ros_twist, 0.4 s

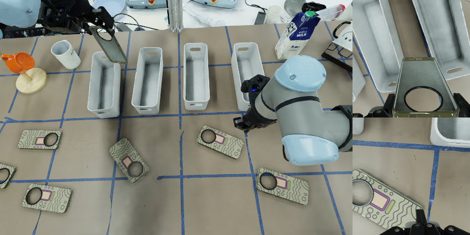R 450 -222 88, 4 5 -100, 8 -100 -4, 0. L 733 236 258, 22 -17 -96, 27 96 -11, 78. Camera 224 -14 693, 42 4 -91, -2 -100 -5

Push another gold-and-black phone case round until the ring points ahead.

right_twist: {linear: {x: -0.001, y: 0.000, z: 0.000}, angular: {x: 0.00, y: 0.00, z: 0.00}}
right_gripper: {position: 0.000}
left_twist: {linear: {x: 0.083, y: 0.078, z: -0.006}, angular: {x: 0.16, y: 0.18, z: 0.41}}
left_gripper: {position: 0.038}
